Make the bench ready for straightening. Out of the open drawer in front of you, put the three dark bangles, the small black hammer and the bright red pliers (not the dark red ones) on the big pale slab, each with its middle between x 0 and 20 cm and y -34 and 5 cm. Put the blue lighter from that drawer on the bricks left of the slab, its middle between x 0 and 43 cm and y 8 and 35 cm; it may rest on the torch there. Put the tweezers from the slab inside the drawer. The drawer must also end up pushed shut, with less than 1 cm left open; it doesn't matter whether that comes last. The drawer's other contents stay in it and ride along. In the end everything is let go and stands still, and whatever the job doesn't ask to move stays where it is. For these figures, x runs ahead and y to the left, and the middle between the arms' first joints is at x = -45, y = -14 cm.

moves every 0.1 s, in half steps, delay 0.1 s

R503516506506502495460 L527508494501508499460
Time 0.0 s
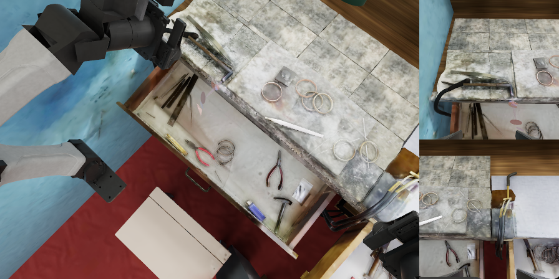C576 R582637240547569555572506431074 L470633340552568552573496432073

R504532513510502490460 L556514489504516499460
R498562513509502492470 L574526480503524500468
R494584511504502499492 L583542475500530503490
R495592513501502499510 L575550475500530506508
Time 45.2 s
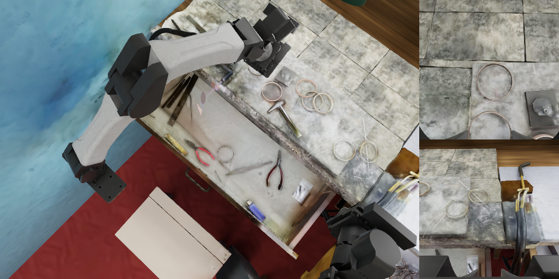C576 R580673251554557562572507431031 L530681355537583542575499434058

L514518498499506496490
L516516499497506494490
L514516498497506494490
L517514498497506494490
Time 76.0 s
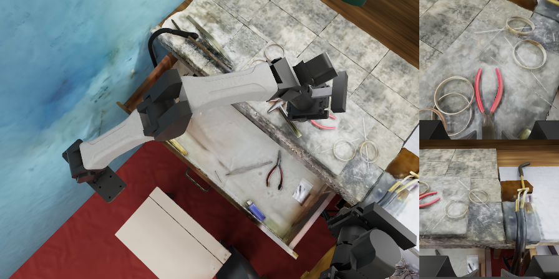C576 R580673251554557562572507431031 L561679317562577485480498402034

L458386463501512480500
L451424444498520483500
L455446430496526481500
L461460422497530479500
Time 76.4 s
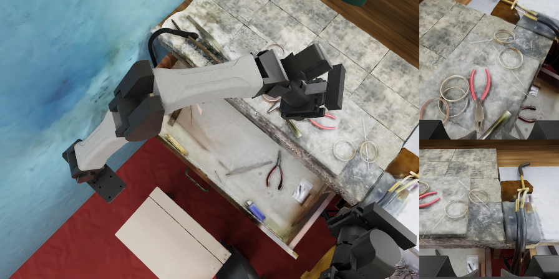C576 R580673251554557562572507431031 L553668312564574483477498403034

L462464418495532477500
L470470424498532474500
L476476430497532473500
L483494440497530476500
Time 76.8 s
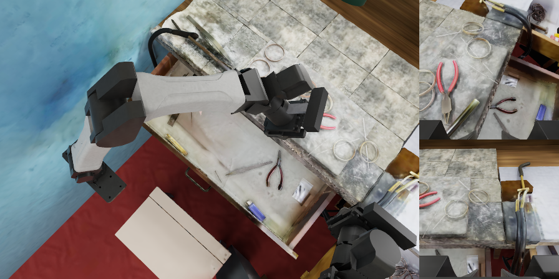C576 R580673251554557562572507431031 L544672300563572471464494407034

L489510450497528479500
L493524457496526481500
L494530462496526481500
L493536460495530480500
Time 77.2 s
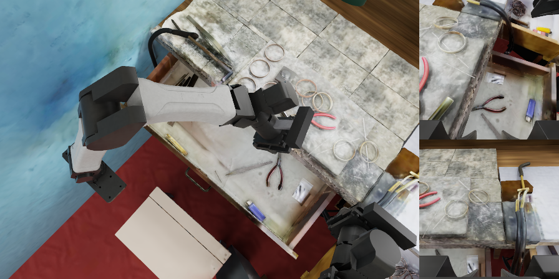C576 R580673251554557562572507431031 L540680293561570462454492411034

L492546459495532480500
L488558454494534481500
L483566453492534483500
L481564453492534483500
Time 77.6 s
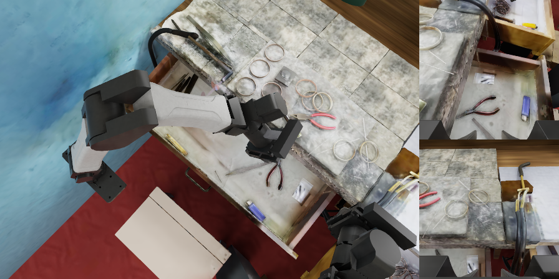C576 R580673251554557562572507431031 L537690288559565453443492418034

L481558453492534480500
L483554453494534479500
L485552451494534479500
L485554451494532479500
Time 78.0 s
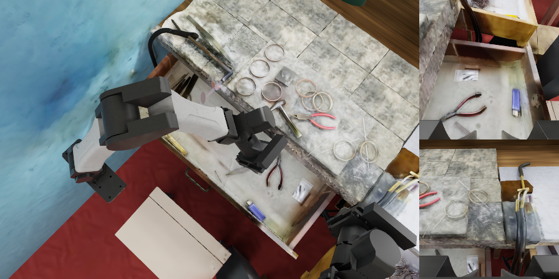C576 R580673251554557562572507431031 L533703282554561442433491427034

L483554453492530480500
L481556453494530481500
L483554453492528483500
L491528464495522483500
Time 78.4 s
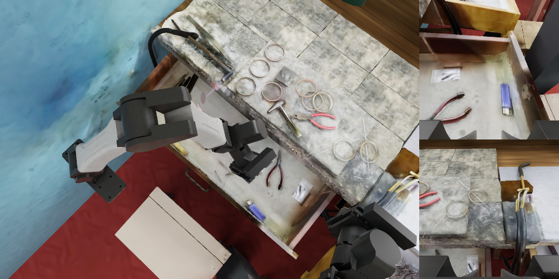C576 R580673251554557562572507431031 L529716276549557434424491436034

L494524467495516486500
L498520472496514487500
L500526473495512488500
L495520477496510493500
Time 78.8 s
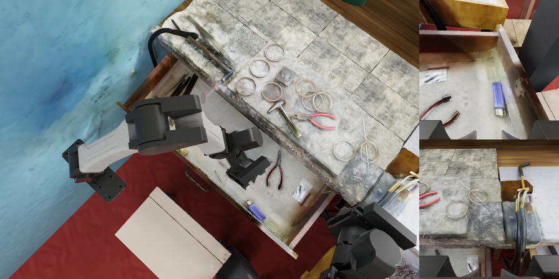C576 R580673251554557562572507431031 L527723271546555430419492441034

L499514479496508493500
L506504480498508491500
L506504480496508493500
L505504482496506496500
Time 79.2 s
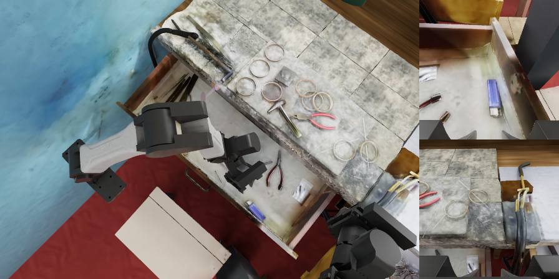C576 R580673251554557562572507431031 L526728268544554428418492443034

L506502483496506496500
L512498486497506494500
L513498485497506494500
L515496486497506494500
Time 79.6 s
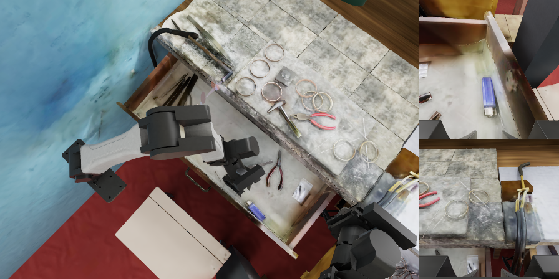C576 R580673251554557562572507431031 L525731266542555428417491445034

L512494489497504494500
L512490492497504494500
L512486495497502494500
L513486496497502494500
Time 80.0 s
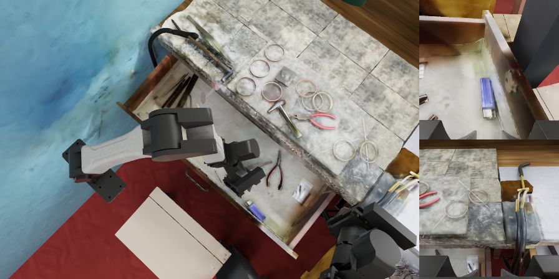C576 R580673251554557562572507431031 L525732265541555427417491446034

L513486496497502494500
L510486496497502494500
L510488496
L509488498
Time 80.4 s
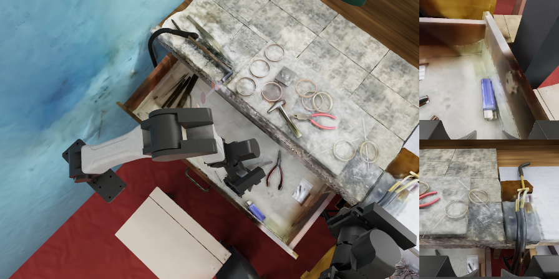C576 R580673251554557562572507431031 L526731265542554427416491446034

L506490497
L504492499
L504494499
L503496500
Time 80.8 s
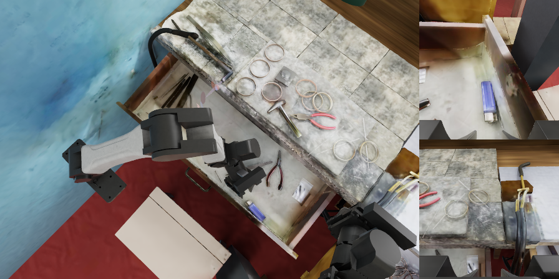C576 R580673251554557562572507431031 L526731265542553426416492446034

L503496500
L503496500
L503496500
L503496500
L503496500
L501496501
L503496503
L503496503
L501496501
L502512496504496507500
L500526492508492517500
L512530481511492515500
L516536477512492513500
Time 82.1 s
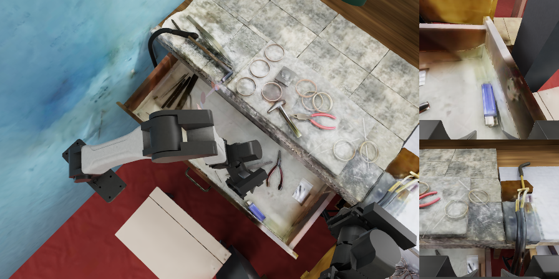C576 R580673251554557562572507431031 L528730263542553427416492446034

L509546478509494513500
L501556483507494513500
L488566490506494516500
L480566494505496514500
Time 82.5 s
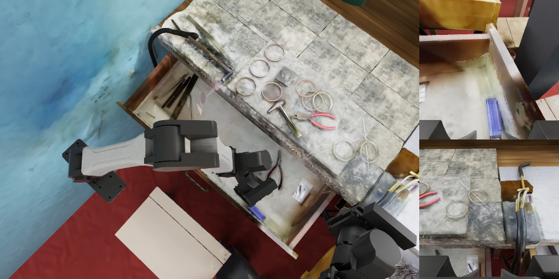C576 R580673251554557562572507431031 L534731258542555428416494446034

L482560495505496512500
L485552495505498512500
L486544499505498509500
L487538504505496509500
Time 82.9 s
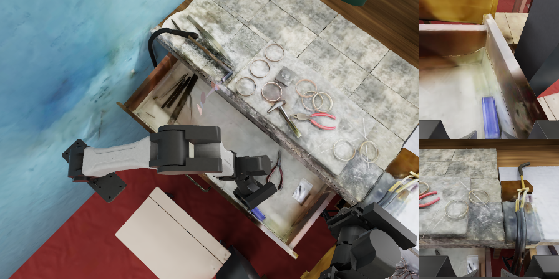C576 R580673251554557562572507431031 L533735256541556428416492446034

L481538506505496509500
L480538508504496510500
L480538508504496510500
L480538508504496510500
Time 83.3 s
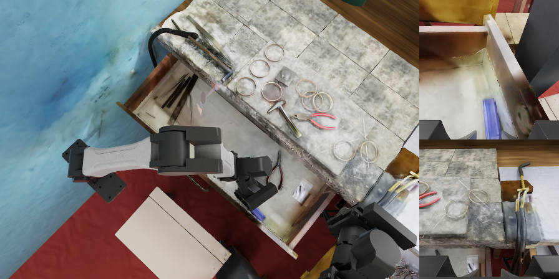C576 R580673251554557562572507431031 L534735256541557428416492446034

L481534506502496509500
L488522505503498506500
L496508504
L497504503
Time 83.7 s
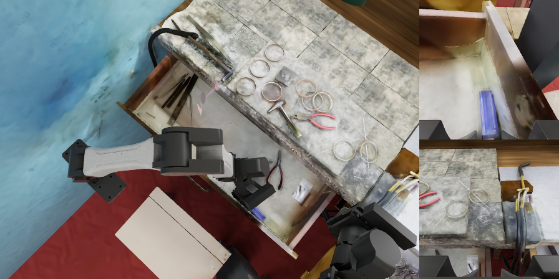C576 R580673251554557562572507431031 L532739256540559429417490445034

L497504503
L497506503
L497504503
L497504503
L497504503
L497506503
L497504503
L497506503
L497504503
L497508503
L497512503
L497512503
L497512503
L497512503
L497512503
L497512503
L497512503
L497512503
L497512503
L497512503
L497512503
L497512503
L497512503
L497512503
L497512503501500501477
L497512503501500501477
L494510500500500503489
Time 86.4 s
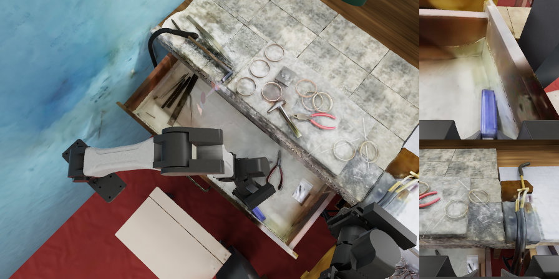C576 R580673251554557562572507431031 L532739257540559430417491445021

L492510500500500503492
L492510500500500503492
L492510500500500503492
L492510500
L492510500
L492510500
L492510500
L492510500
L492510500
L492510500
L492510500
L492510500
L492510500
L492508500
L492510500
L492510500
R487498501501504499469 L504470502500500500490
R476496500506508497469 L520432504500500494490
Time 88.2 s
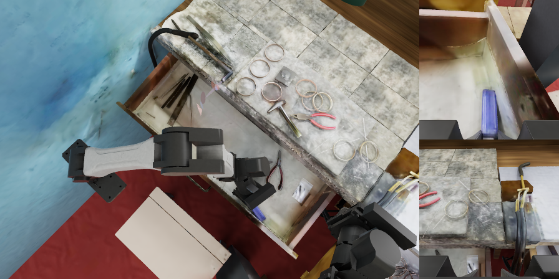C576 R580673251554557561572506431017 L532739257541559430417491445020

R465504500507510496483 L515406519
R458508498509510498500 L511378533500496494490
R452514501509510498500 L508354556498490491490
R447516505510510499500 L504348578496484490490
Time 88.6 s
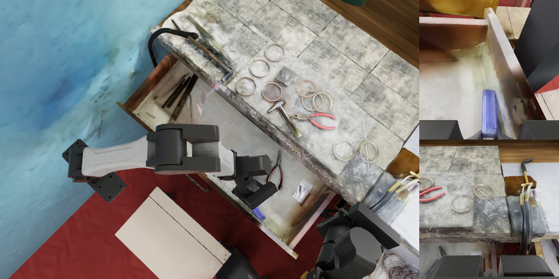C576 R573676251555557561571506430000 L531732258540560431418490444020

R440522506511510498500 L494352590496480493490
R440524506511510498500 L485360587495480494490
R440524506514510495500 L477364578494482497490
R442524508514512495500 L473364574494482497490
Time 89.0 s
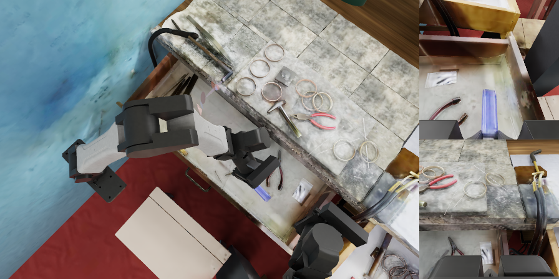C576 R561681251555556562572507431000 L531713274550560437426491433020

R442528508517512495500 L470362571492480497490
R444532508516512496500 L467360571492478497490
R446536504516512496500 L466364572490476498490
R448538502516514496500 L463368569489474500490
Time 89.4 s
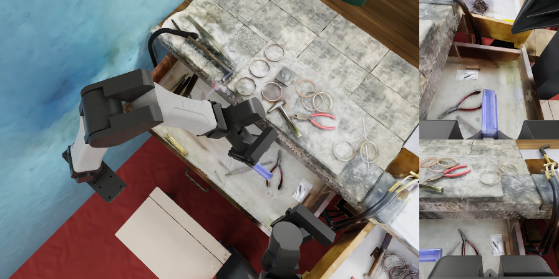C576 R549688252555553564572507431000 L528695287558559444435492424020

R445536496514514495500 L462386571489476502490
R444532492516514494500 L463400572488476505490
R445530488516512494500 L470422582487476507490
R445532485514512495500 L474434590486476505490
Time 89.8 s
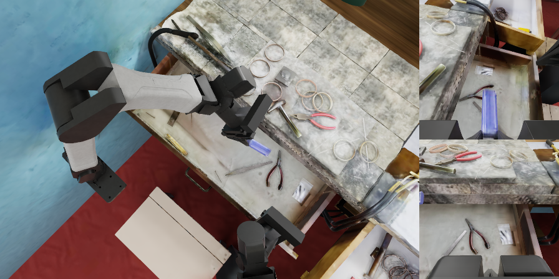C576 R538696251557551565573506432000 L522682301564560452448488415020

R450538481513512493500 L478440600487476501490
R451542480512512492500 L482444604489478500490
R452542487512512492500 L488452601489478497490
R451538497516512494500 L490462602489480497490
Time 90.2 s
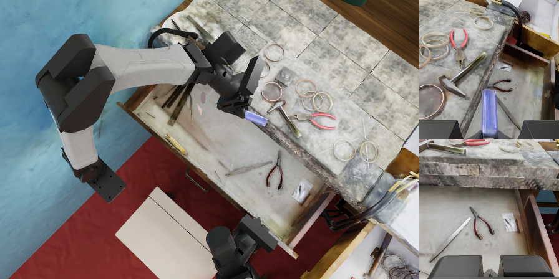C576 R528704246559548565573502432000 L519677320570561462464484408020

R452538504517510495500 L489472600489480497490
R455544498514510495500 L490474602489480497490
R459548494512508495500 L495474603490480495490
R459550494510508493500 L496474605492480494490
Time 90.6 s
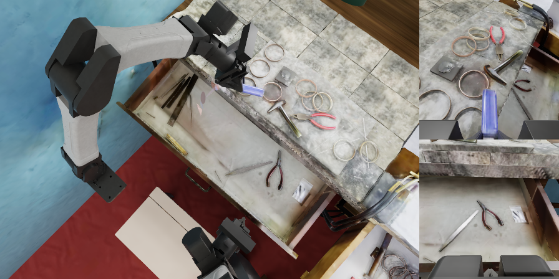C576 R517713247561543567573503432000 L516676342574561472479481404020

R459552497512506495500 L497476606492482494490
R459554500510506496500 L497480606492482494490
R462550506510504496500 L499484608493482493490
R464544511509502498500 L499488608493482493490
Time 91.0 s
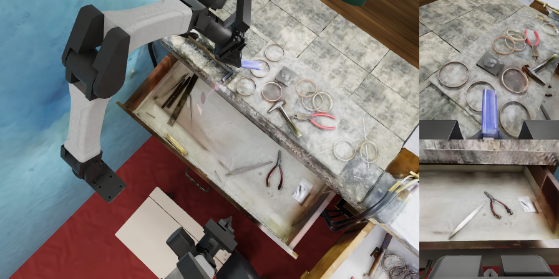C576 R509722247561540568573504432000 L516677359576561479490480403020

R475530517507500499500 L506492604498484489490
R482518519507498499500 L514494604503486486490
R499508520506500497500 L514504574503492486490
R506502524 L516512550505496487490
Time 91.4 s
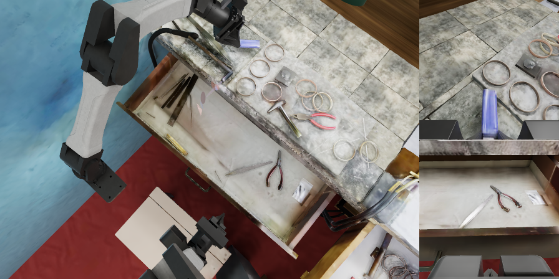C576 R504727250561539569573506432000 L516682377579560488499481402020

R513498526 L515514522502500490490
R520498525 L514510512502500490490
R523500516 L514498506502502490490
R521502508500500494500 L513490505503502489490
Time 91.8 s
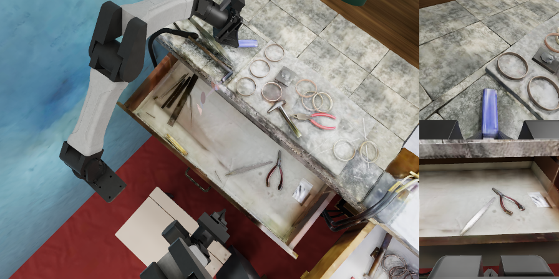C576 R506727253561538569573508432000 L516689380579560489502479402020

R514502503 L510490502502502490490
R507502502 L508490500500502492490
R506502500 L507490496499502493490
R507504499 L506490497499502493490
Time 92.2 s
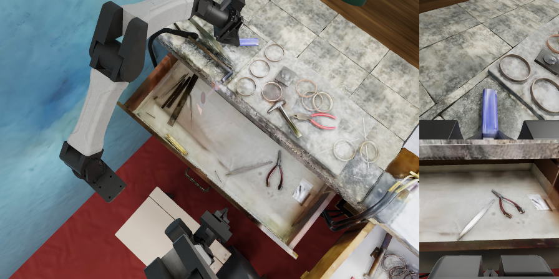C576 R507727254561537570573507432000 L516689381580559490502481402020

R509504498 L507490496499502493490
R509504498 L507490496499502493490
R507502496 L506490495499502493490
R504500499 L503490494
